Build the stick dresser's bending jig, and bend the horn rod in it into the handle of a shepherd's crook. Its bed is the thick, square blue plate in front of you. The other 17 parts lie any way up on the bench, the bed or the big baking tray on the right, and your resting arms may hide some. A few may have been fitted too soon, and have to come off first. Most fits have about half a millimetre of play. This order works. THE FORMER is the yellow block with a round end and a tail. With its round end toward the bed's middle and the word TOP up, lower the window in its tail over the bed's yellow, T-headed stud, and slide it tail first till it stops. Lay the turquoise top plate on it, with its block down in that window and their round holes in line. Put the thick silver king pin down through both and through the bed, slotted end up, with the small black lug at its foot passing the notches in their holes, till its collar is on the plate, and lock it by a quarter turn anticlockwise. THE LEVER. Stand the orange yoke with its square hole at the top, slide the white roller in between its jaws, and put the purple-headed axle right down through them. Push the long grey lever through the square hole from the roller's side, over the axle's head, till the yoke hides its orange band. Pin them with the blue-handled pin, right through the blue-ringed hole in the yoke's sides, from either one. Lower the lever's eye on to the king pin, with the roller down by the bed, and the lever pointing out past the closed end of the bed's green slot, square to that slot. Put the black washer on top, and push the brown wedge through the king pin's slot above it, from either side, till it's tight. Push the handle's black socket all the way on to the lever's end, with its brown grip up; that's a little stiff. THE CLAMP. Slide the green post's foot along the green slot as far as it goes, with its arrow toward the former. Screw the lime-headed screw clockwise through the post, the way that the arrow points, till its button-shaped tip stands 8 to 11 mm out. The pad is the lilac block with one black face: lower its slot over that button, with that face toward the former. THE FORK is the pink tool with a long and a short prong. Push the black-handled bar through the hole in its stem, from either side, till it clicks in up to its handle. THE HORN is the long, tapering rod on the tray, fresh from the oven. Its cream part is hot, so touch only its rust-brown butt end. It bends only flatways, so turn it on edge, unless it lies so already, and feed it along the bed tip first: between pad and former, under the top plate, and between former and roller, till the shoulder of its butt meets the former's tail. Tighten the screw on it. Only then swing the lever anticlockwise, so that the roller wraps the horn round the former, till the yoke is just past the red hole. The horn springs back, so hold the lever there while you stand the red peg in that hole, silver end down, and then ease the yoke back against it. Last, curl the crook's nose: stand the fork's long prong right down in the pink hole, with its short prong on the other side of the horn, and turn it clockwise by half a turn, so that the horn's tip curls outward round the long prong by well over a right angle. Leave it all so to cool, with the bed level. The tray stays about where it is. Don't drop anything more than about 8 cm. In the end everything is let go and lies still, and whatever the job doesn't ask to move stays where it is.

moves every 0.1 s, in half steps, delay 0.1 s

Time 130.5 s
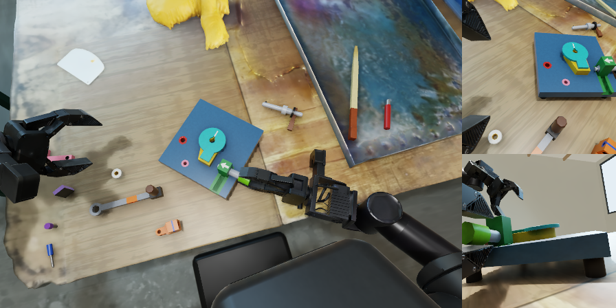C572 R505660288403498525495599486039e629634219 L426638302550579537461558428093e392568202

R504510491
R507510489
R506504491
hold
R502498499
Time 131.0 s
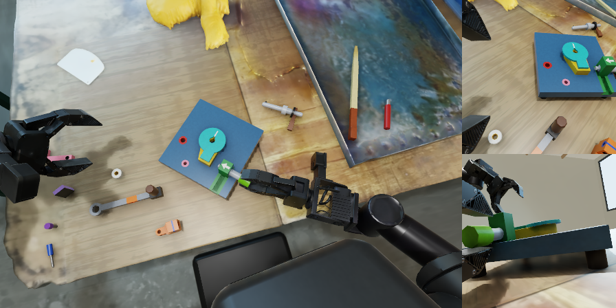C572 R506661286403500525496599484042e630634219 L426638302550579537461558428093e392568202

R502498499
R505498497
R505498497
R503498497
hold
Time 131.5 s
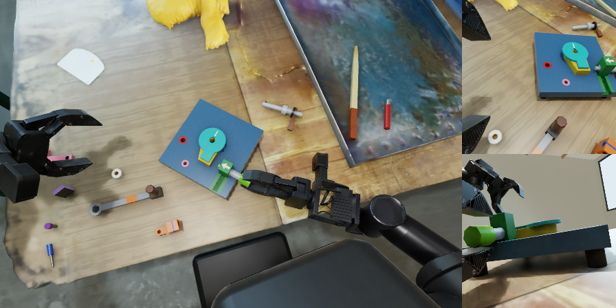C572 R507661286403500525496599484042e631633218 L426638302550579537461558428093e392568202

hold
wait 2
R507498496
R516498491
R519502488
R514502491
